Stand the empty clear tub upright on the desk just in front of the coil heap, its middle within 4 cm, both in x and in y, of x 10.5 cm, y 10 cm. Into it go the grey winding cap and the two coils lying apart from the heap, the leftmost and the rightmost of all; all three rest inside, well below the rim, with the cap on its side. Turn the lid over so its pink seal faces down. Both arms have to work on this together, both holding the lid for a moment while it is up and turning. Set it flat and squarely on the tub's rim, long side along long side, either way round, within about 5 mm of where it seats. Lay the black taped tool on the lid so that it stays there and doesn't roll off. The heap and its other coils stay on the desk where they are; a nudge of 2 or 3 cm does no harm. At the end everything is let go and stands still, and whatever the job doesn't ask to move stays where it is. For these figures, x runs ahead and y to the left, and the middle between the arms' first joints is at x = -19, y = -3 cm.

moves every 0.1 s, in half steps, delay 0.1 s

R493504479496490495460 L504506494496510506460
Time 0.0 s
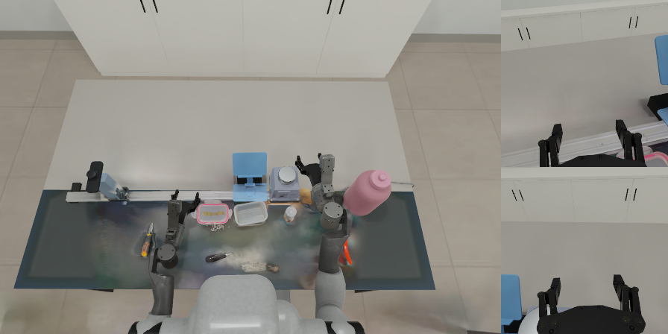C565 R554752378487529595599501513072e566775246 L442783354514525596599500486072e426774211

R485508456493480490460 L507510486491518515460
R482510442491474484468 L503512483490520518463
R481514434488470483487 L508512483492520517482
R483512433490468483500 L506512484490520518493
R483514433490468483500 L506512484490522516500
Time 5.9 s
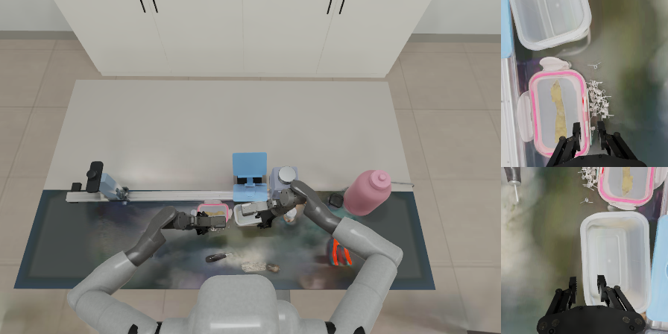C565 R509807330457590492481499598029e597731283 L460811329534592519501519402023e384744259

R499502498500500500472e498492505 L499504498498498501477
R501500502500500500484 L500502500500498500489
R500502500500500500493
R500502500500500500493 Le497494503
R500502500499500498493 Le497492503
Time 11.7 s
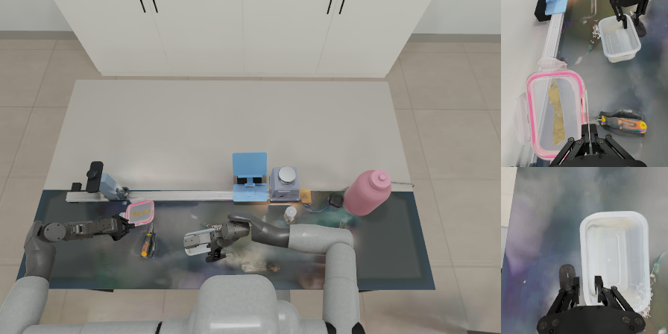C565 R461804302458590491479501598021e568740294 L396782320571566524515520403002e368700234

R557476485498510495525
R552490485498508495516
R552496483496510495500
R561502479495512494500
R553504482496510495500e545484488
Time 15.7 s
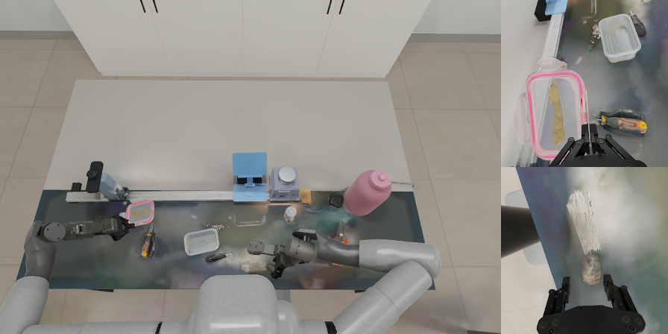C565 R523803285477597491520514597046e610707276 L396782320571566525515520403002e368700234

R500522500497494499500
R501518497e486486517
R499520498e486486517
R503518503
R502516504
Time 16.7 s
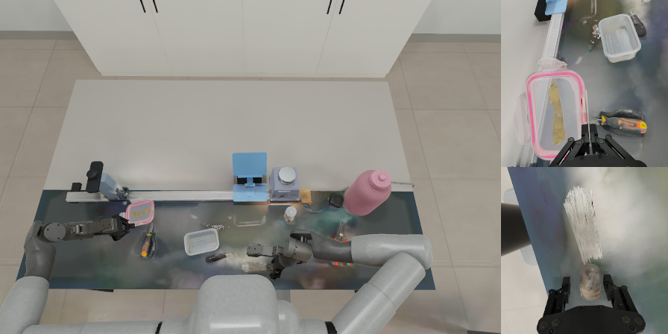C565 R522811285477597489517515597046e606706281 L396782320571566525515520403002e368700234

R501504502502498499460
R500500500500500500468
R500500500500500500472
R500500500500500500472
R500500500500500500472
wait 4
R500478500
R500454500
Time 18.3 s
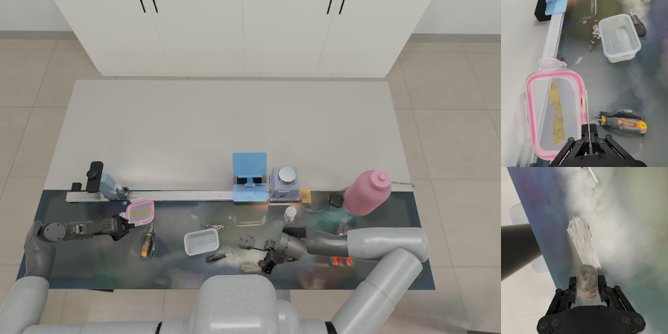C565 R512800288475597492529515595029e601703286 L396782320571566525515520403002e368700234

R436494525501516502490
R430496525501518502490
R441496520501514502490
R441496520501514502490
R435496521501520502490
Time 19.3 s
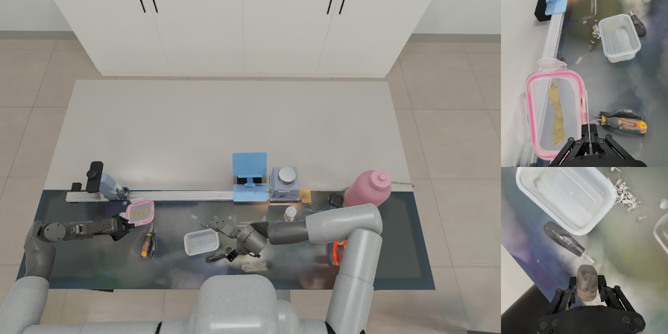C565 R483797298472596501556515582029e576705301 L396782320571566525515520403002e368700234

R440496518498518501490e455532512
R431496516497518503490
R436496518499516503490
R442496518501516502490
R444494517501516502490e461550500
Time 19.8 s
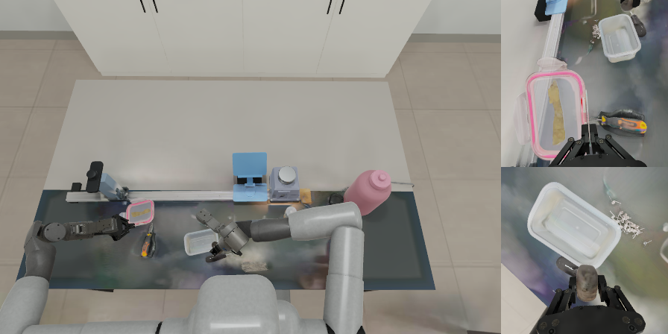C565 R469797303472596505567516572029e564710303 L396782320571566525515520403002e368700234

R449496513499514503490e465562496
R448498506495512504490
R455498507498512501490
R461496511500512500490e466536493
R474498505e483540492
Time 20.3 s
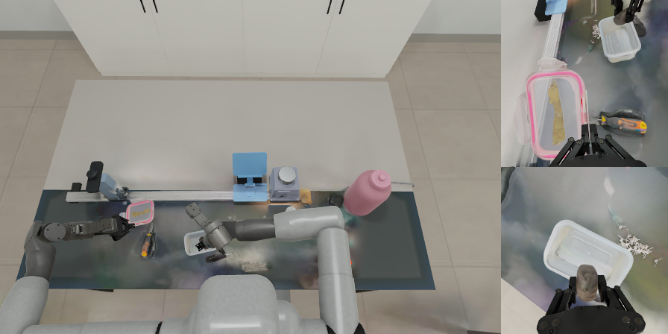C565 R457796307472596509576516563029e555717304 L396782320571566525515520403002e368700234

R476500500497504503490
R477500504499506503490
R480500505
R484502503500504500490e486524493
R484502503e485528491
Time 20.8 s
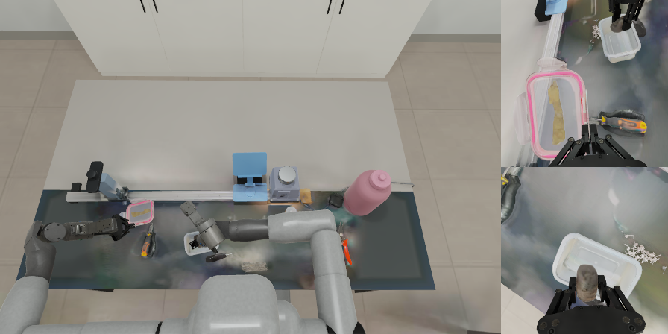C565 R452796309472595511578517560029e551723302 L396782320571566525515520403002e368700234

R481502498496504502490
R489502501
R494506501
R496512500
R497508497
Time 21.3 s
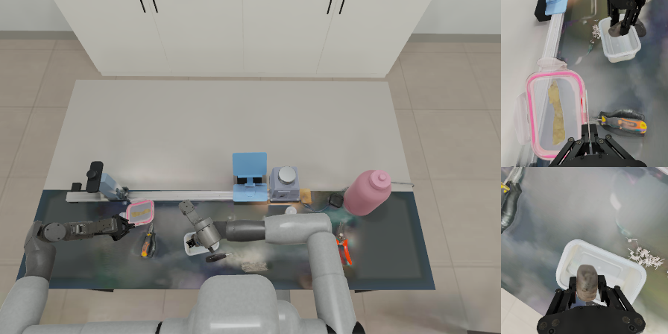C565 R450797309471595511580517558029e549726301 L396782320571566525515520403002e368700234

R498504496e500514496
Re500512496
R498500496
hold
hold
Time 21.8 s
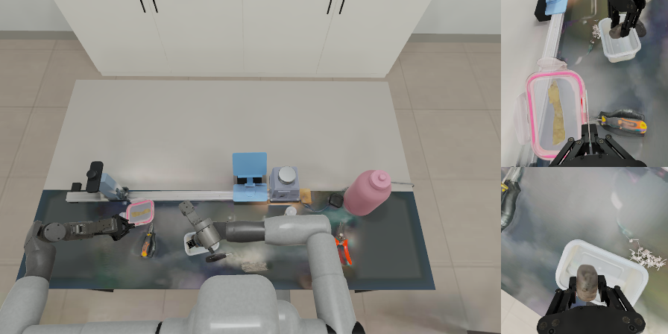C565 R450798309472595511580517558029e548728301 L396782320571566525515520403002e368700234

R497514499
R496530500500502500490
R497538499
R498536496
R501522497e499526489
R501518497e499526489
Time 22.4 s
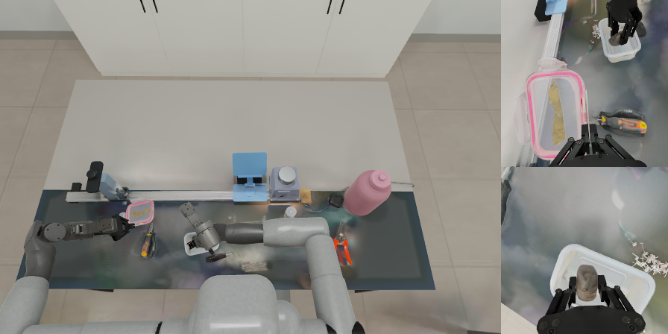C565 R449804309472595511580517557029e548731300 L396782320571566525515520403002e368700234

R497518497
R499518498
R499516498
R499516498
R499514498
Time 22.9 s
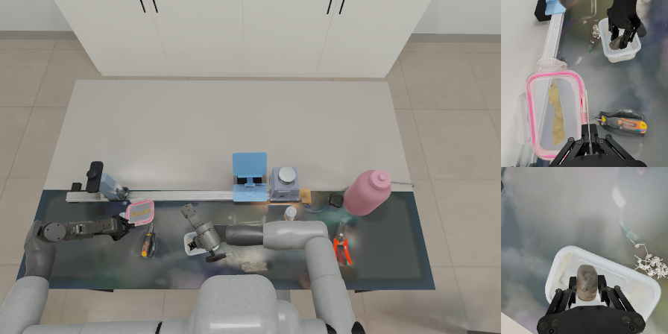C565 R449808309472595511580517557029e548735298 L396782320571566525515520403002e368700234

R498514496
R498514496e498520490
R499510498500500500514e500518491
R498504496498502501506
hold
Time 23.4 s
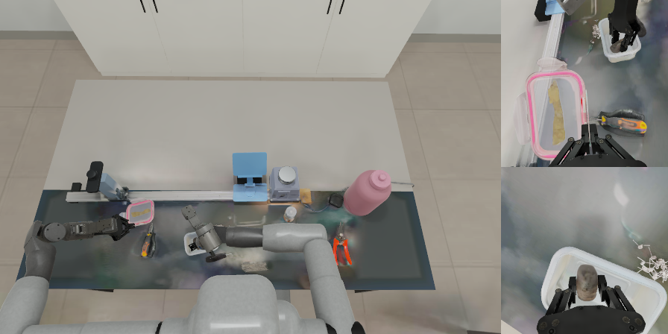C565 R449811309472595511580517557033e548737297 L396782320571566525515520403002e368700234

hold
hold
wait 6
R500476500
R500454500
R512440512501490497500
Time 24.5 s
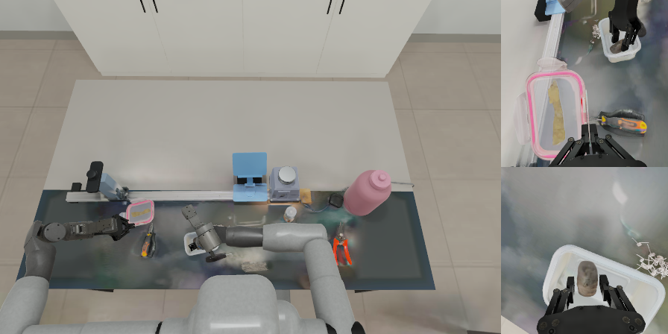C565 R449808309472595510581517556035e548736297 L396782320571566525515520403002e368700234

R529440520501482493500
R544460535502476486482
R555484539501468484482
R559500543501470482489
R560504539501472482500e508440518
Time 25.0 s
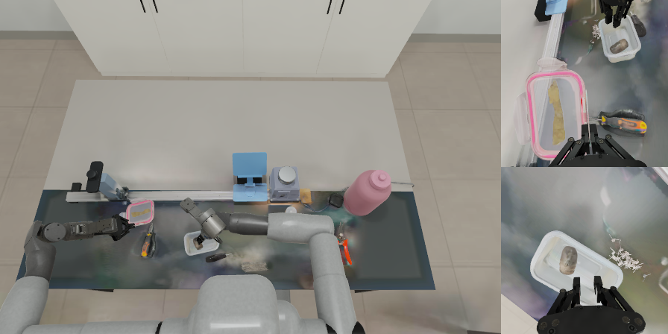C565 R459799314480598504568510573018e551727301 L396782320571566525515520403002e368700234

R553502535500472485500e505438515
R559502541503474483500
R551504534501478484500
R543506527500480487500
R539508528501480488500
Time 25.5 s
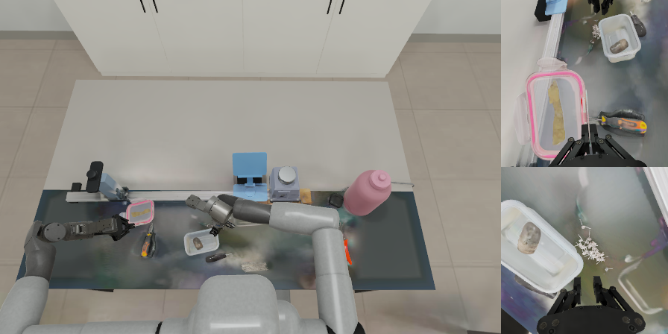C565 R472801321493600499550504587017e552716304 L396782320571566525515520403002e368700234

R539510528503482488500e476426505
R528506518502490490500
R517512512504494494500
R510518507e486486498
R509520500498498496500e481478498
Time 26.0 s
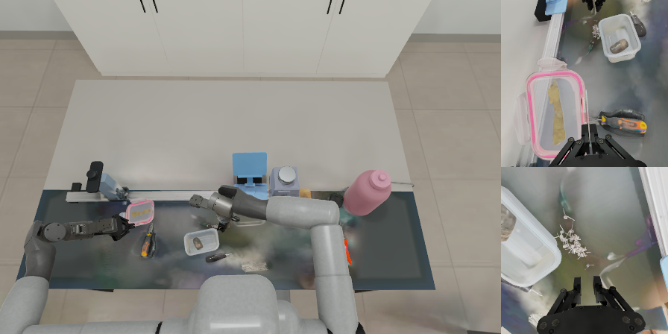C565 R477803325499600500540501591017e548705305 L396782320571566525515520403002e368700234

R510512507
R504512505
R501514502
R502512499e486484498
R502512499e484480499
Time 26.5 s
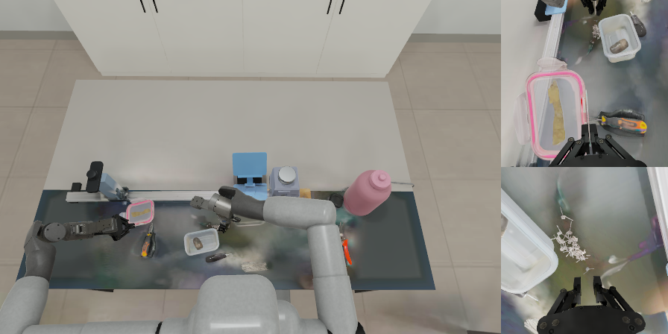C565 R478807325500600499540501592017e545703304 L396782320571566525515520403002e368700234

R505512506
R503508503
R502504499
hold
hold
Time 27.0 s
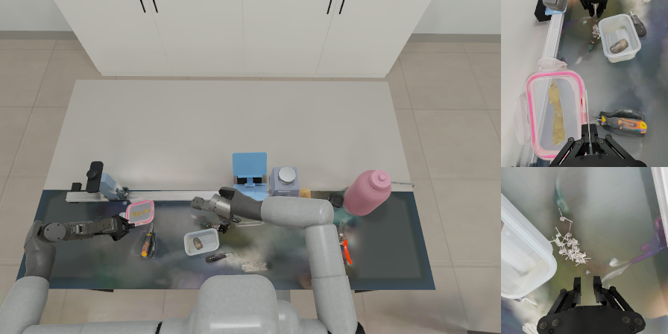C565 R478809326500600500540500592017e543702304 L396782320571566525515520403002e368700234

hold
R502512499
R503520501
R503516501
R502514499
R500514500
R502514499
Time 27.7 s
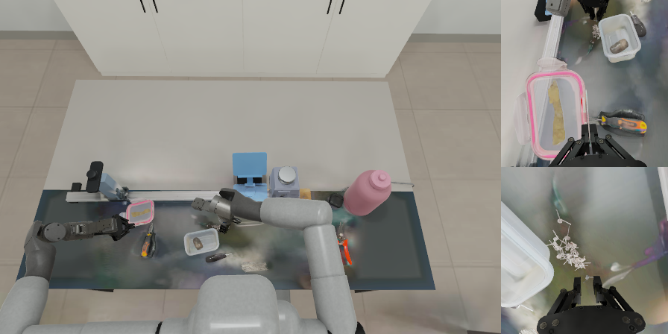C565 R479812326500600500540500592017e543704304 L396782320571566525515520403002e368700234

R502512499
R502512499e493498499
R500510500500498500494e493496499
R501506502500498500494
R500504500500500500492
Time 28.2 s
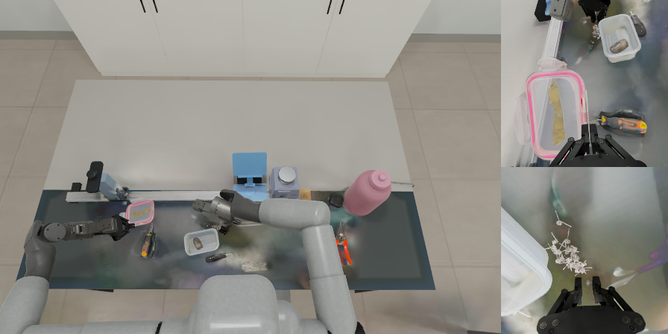C565 R479815326500600500539500592014e542705304 L396782320571566525515520403002e368700234

R501502497500500500493
R501502497500500500495
hold
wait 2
R502480499
R502458499
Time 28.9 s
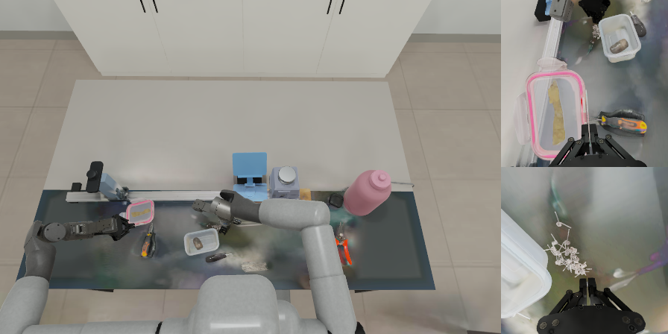C565 R479815326500600500539500592003e542704304 L396782320571566525515520403002e368700234

R494438501501496502500
R488432499501492502500
R474448486502480505500
R462464475503470507500
R457482464500466509500
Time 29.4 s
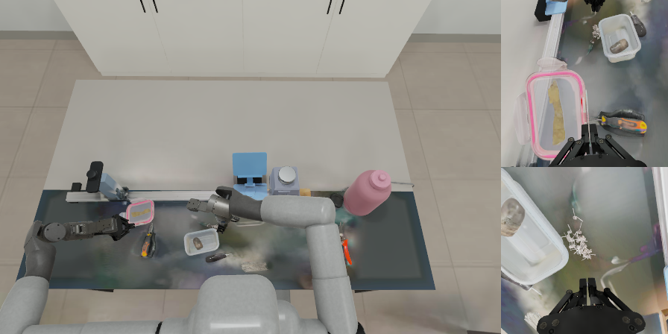C565 R475803323498600500529500596003e543697304 L396782320571566525515520403002e368700234

R454492466501466511500
R458498466502468508500e477486493
R461498467502468508500e475486494
R466502474502470505500
R469508475502472505504
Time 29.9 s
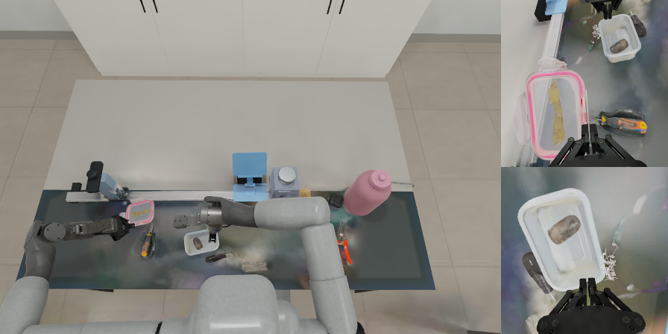C565 R464801315489599499500501600003e539695303 L396782320571566525515520403002e368700234

R475516479500478504500
R480522481497486503500
R486514489499494503500
R494514492
R497518497
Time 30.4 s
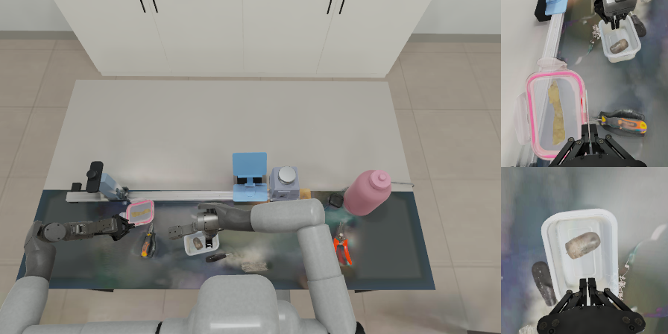C565 R460805311487599498485500599003e537700303 L396782320571566525515520403002e368700234

R497516499
R497512499
R497512499
R497514499
R498512501
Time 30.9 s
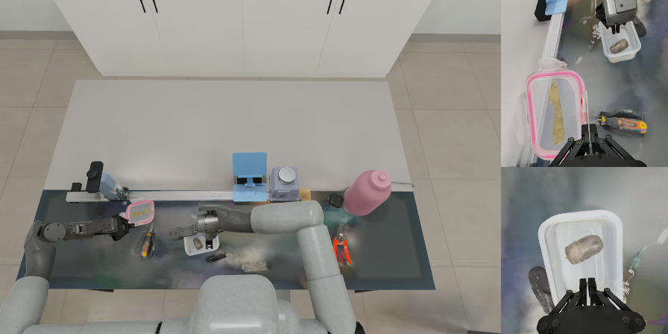C565 R460809311487599498485500599003e537704303 L396782320571566525515520403002e368700234

R497512499
R499508498
R499502498
hold
hold
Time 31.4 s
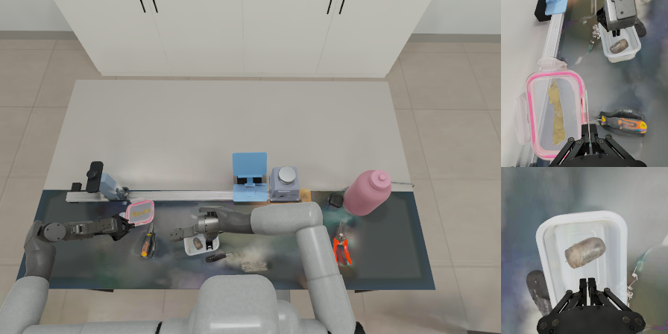C565 R460811311487599498485500599003e537706303 L396782320571566525515520403002e368700234

R499498503500498500514
R499498503500498500508
hold
hold
hold
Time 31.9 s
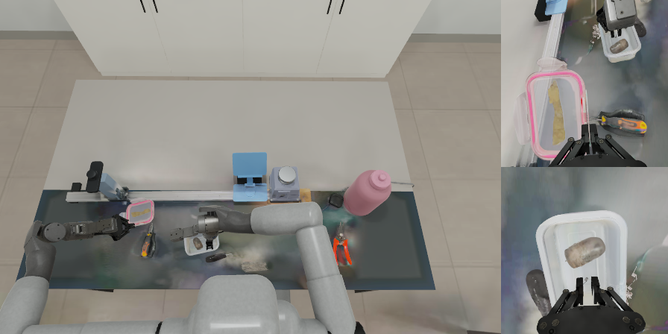C565 R460811311487599497484500599011e537706303 L396782320571566525515520403002e368700234

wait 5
R500480500
R500458500
R498452505498512501500
R499458512496524502500
R498474514495532502505
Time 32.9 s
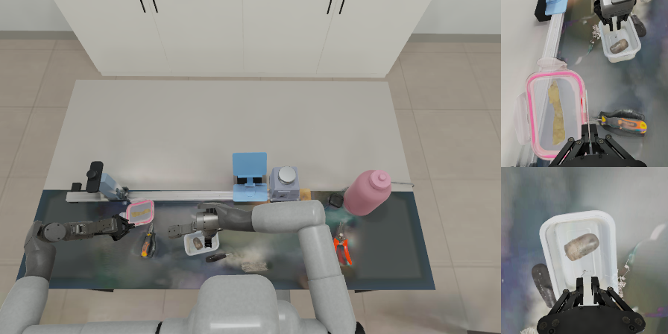C565 R459804312487599498490501600011e539703303 L396782320571566525515520403002e368700234

R497486512495536502505
R497494512493536503500
R495498513493536503500e507518501
R499500516492536502500e500502500
R501500522496534500500
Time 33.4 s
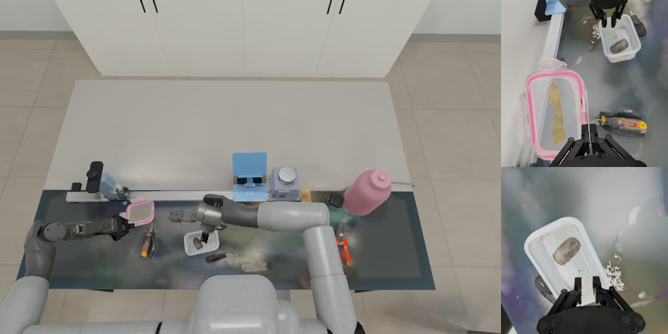C565 R458801316484599497523507597016e543709304 L396782320571566525515520403002e368700234

R498502521496536500500
R497502517494536501500
R498504519495534502500e497488499
R499506518495534502500e498492501
R504504523496534500500
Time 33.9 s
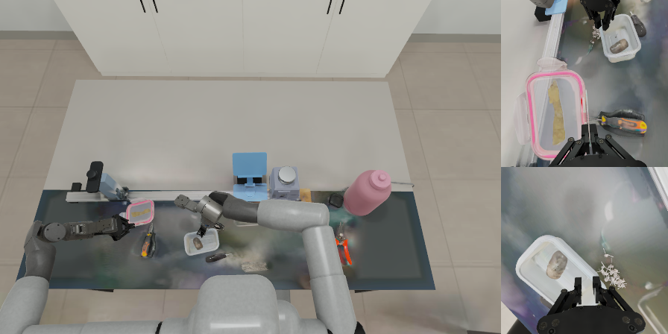C565 R457801320481598497553512584016e543710304 L396782320571566525515520403002e368700234

R501504517496536500500
R501506517496536500500
R500508515494534501500e521602488
R496510511491536504500e519618480
R490514502487538506500
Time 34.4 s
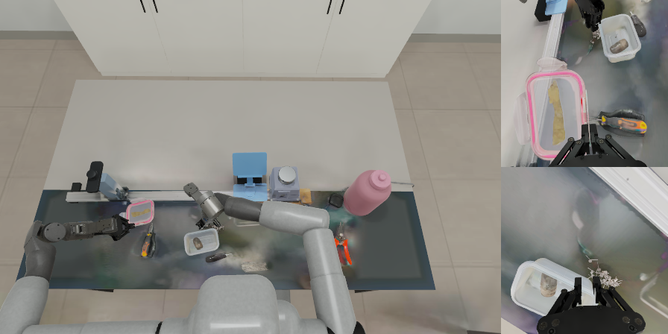C565 R458802326482598502577513562016e544718303 L396782320571566525515520403002e368700234

R492516506489536505500
R494518505491530504500
R496512502495518502500
R498510496498506501500
R499514498
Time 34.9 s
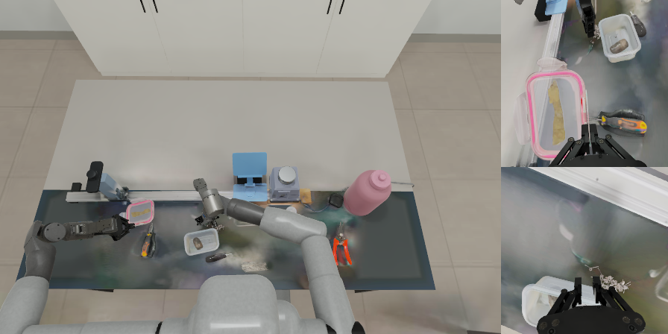C565 R457805328479598501590519540016e545731299 L396782320571566525515520403002e368700234

R499516498
R500512496
R502512495e498518492
R501514497e498522490
R499510494
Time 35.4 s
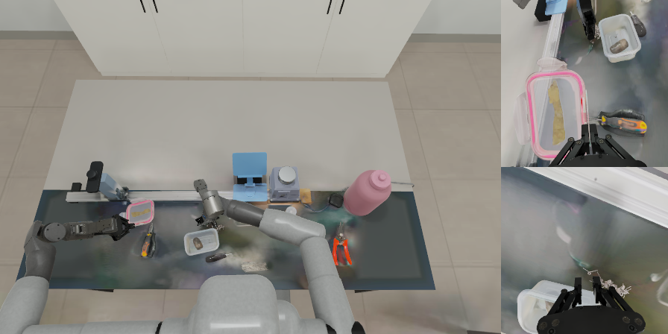C565 R457808329479598501590518540016e544733298 L396782320571566525515520403002e368700234

R498504496
hold
hold
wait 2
R501512497
R500520500
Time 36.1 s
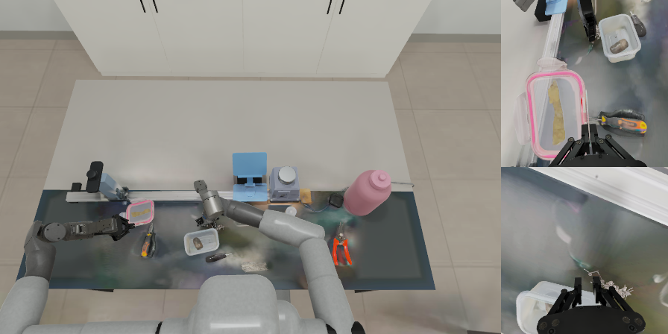C565 R456809328479598501590519540016e544735297 L396782320571566525515520403002e368700234

R501518497
R501514497
R502514499
R502514499
R501514497
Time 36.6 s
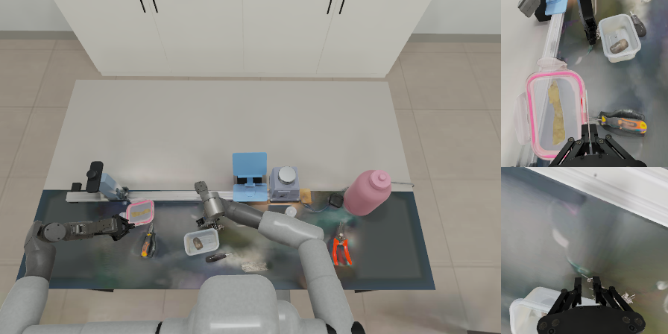C565 R456812329479598501590519540016e543737297 L396782320571566525515520403002e368700234

R501516497e494516492
R501514497497500499494e496516491
R498508496496502502494
R500508496498500501493
R502506495500500500494
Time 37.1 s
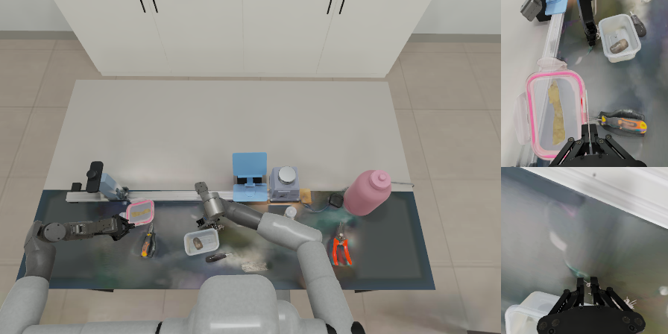C565 R456814329479598500590520540008e542739295 L396782320571566525515520403002e368700234

R504504498499500498495
R504502500
R503502501
hold
R503502501500500500504
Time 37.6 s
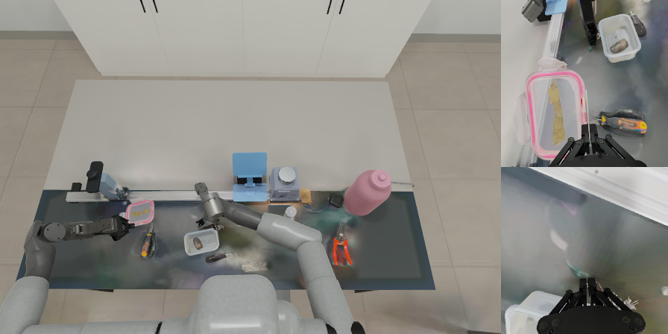C565 R456815328479598500590520540004e542739295 L396782320571566525515520403002e368700234

R504502500
R504502500
R504502500
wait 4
R502478499
R500456500
R494436501503494501500
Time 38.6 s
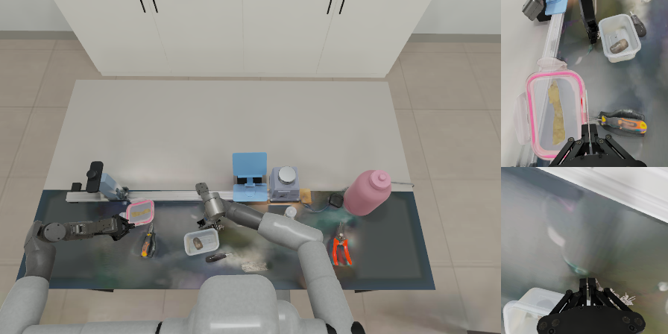C565 R457813328480598499590519540004e543738296 L396782320571566525515520403002e368700234

R495430498504486500500
R497448493507474501500
R496466491507466501500
R499482487506462499500e504454518
R499488487506462499500e502450519
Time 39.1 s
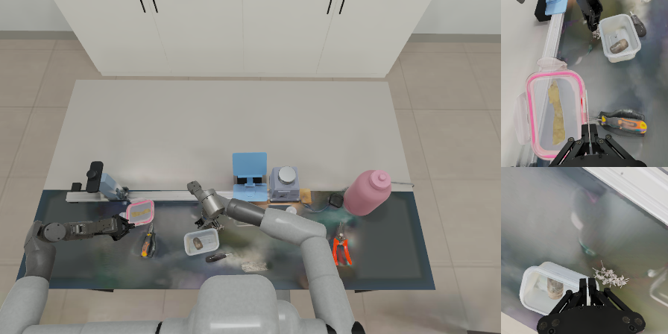C565 R456801325479598498579518558004e545732299 L396782320571566525515520403002e368700234

R506492493510462498500
R501494488508462498500
R498496481506462499500e495472509
R493498479504462500500e492436517
R500498487507462497500
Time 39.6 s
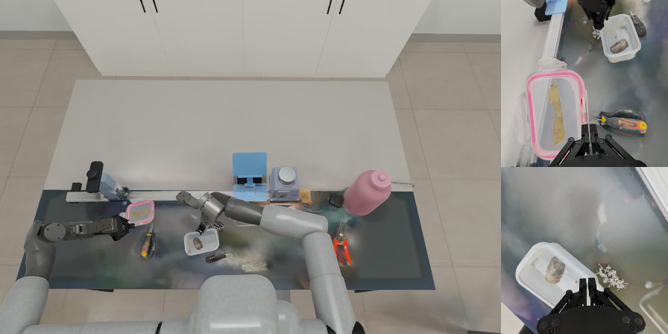C565 R456801321480598496554514583004e545725301 L396782320571566525515520403002e368700234

R504498489509462496500
R502500486508462498500
R500502485508460498500
R498502481505462498500e479448503
R497502479504462498500e474436501
